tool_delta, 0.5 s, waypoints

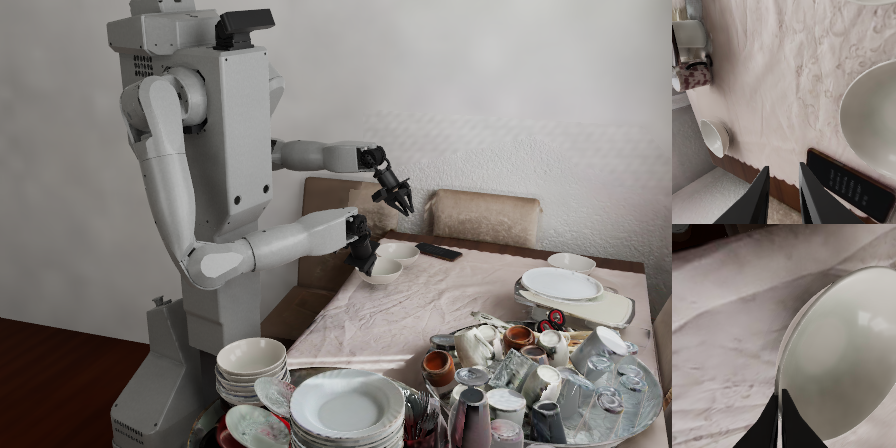R 95 855 1918, 23 89 40, 52 -45 72, 2. L 232 734 2127, 54 76 -36, -62 65 44, 20. Camera 935, 0 34 94, 100 0 0

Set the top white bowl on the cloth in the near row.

R499490530500501500498 L500500500500500500501
